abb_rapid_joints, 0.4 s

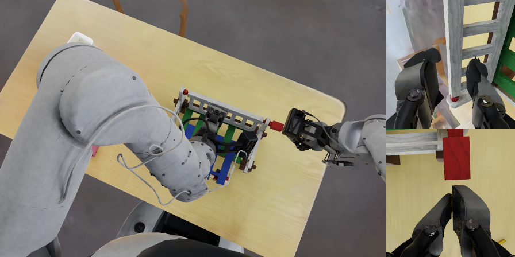R joints 17 -52 -42 -76 -25 -45 3, 473 -147 140, 1 60 -80, 100 -1 1, 0. L joints -32 -95 56 -116 21 54 -48, 436 68 180, 81 0 -59, -59 0 -81, 25. Camera 204 42 920, 22 9 -97, 39 -92 0
T_ROB_R: MoveAbsJ [16.9,-51.6,-42.4,-75.7,-25.3,-45.5,3.3], vmax, fine, tool0;
T_ROB_R: g_MoveTo 0.0;
T_ROB_L: MoveAbsJ [-32.1,-95.2,56.4,-116.1,20.6,53.7,-48.0], vmax, fine, tool0;
T_ROB_L: g_MoveTo 24.8;

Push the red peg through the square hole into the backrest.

T_ROB_R: MoveAbsJ [18.0,-52.7,-44.1,-76.6,-24.1,-44.3,3.1], vmax, fine, tool0;
T_ROB_L: g_MoveTo 24.6;
